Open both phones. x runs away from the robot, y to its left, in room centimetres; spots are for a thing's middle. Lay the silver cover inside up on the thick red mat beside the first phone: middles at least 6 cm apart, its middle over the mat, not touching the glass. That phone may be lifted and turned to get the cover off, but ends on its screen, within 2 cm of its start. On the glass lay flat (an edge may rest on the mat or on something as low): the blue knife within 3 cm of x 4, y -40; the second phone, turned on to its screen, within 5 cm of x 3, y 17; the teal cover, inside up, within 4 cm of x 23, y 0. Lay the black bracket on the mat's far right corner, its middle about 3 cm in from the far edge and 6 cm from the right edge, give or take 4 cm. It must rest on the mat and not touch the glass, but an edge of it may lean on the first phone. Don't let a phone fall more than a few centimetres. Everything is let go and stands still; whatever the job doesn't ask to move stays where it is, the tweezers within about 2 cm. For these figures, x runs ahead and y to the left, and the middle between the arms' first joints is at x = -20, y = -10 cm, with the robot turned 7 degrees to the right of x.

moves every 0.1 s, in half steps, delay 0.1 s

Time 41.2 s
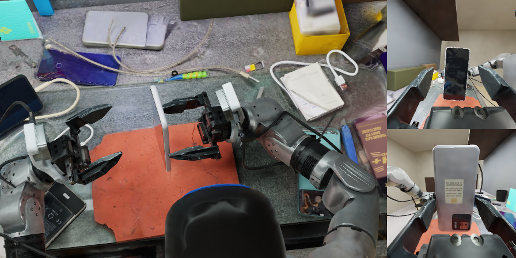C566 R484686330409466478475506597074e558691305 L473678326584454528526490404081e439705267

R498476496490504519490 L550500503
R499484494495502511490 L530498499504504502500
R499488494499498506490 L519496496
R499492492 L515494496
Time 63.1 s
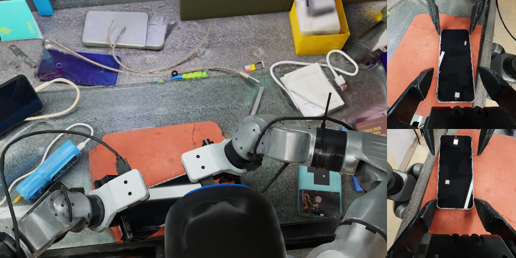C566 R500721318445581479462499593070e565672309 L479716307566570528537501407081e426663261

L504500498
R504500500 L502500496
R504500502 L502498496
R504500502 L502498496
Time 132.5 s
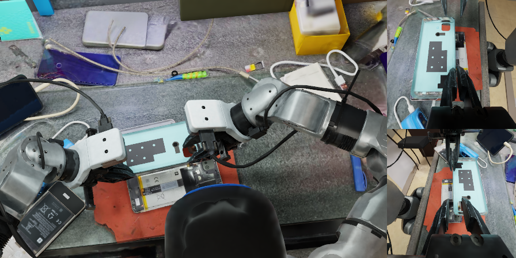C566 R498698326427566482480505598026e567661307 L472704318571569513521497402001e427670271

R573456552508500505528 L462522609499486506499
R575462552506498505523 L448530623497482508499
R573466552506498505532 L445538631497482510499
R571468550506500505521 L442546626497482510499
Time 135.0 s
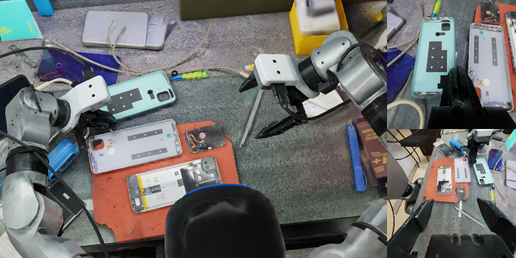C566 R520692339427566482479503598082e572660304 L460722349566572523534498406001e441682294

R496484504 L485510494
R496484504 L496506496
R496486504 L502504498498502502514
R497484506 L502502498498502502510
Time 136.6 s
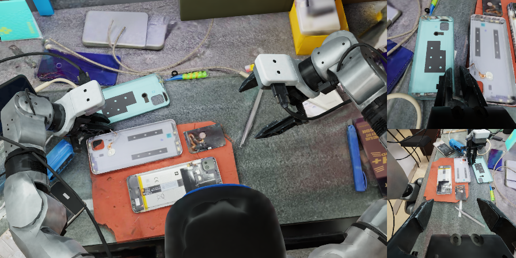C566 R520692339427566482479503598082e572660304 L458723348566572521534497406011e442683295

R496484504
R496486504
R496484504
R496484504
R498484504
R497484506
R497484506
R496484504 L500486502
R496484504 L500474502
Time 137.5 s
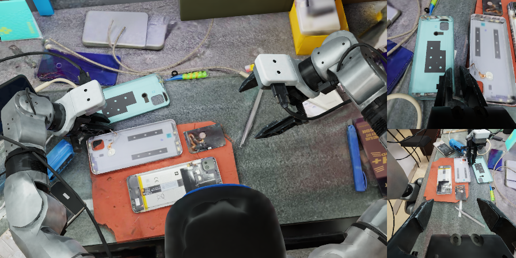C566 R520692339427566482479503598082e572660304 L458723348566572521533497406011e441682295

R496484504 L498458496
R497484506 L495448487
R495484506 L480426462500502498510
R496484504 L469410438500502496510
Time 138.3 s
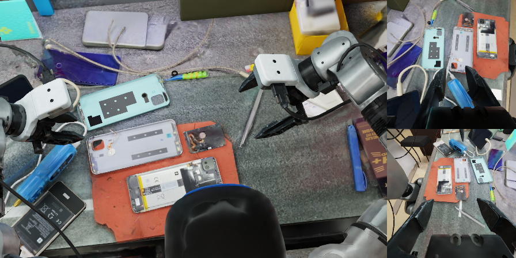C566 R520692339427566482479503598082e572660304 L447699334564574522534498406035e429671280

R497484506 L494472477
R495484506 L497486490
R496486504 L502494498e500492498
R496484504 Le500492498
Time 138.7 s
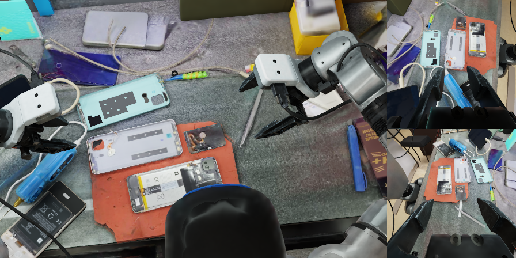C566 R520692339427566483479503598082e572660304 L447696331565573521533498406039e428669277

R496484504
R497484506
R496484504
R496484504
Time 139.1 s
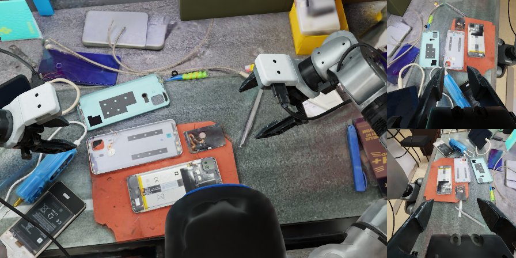C566 R520692339427566483479503598082e572660304 L447696330566573520533497405039e428668277

R496484504
R495484506
R495484506
R496484504
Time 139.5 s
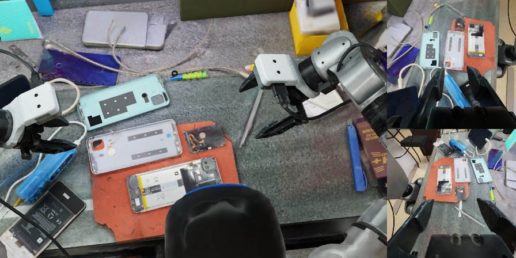C566 R520692339427566482479503598082e572660304 L447696330566572521533497405039e428668277

R496484504
R496484504
R497484506
R496484504
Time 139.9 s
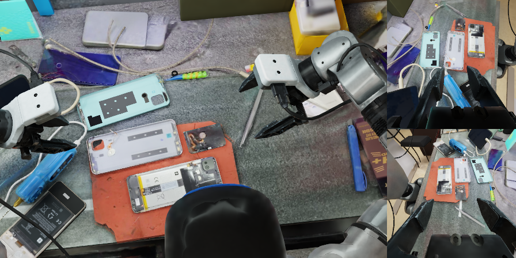C566 R520692339427566482479503598082e572660304 L447696330566572521533497406039e428668277

R496484504
R496484504
R497484506
R497484506
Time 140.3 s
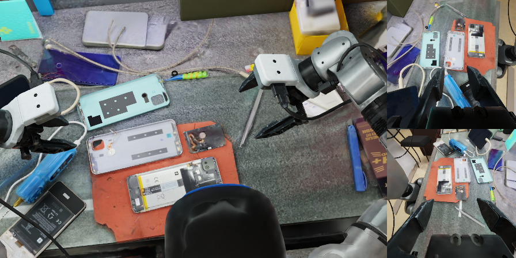C566 R520692339427566482479503598082e572660304 L447696330566572521533497406039e428668277

R496484504
R496484504
R496484504
R496484504
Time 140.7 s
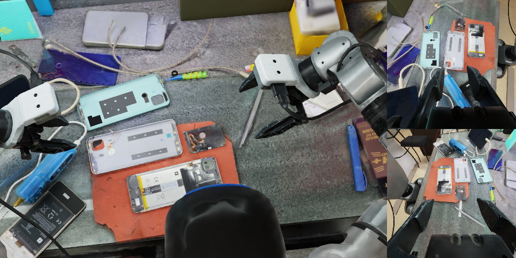C566 R520692339427566482479503598082e572660304 L447696330566572521533497406039e428668277

done
